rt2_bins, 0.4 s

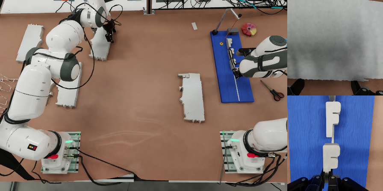R 391 -543 65, 0 0 -100, 2 -100 0, 10. L 748 254 9, -1 -13 -99, 99 -13 1, 88. Camera -64 18 1047, 33 2 -94, -1 -100 -2

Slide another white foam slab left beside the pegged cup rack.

0 128 128 128 128 128 128 254 120 143 131 128 128 128 0
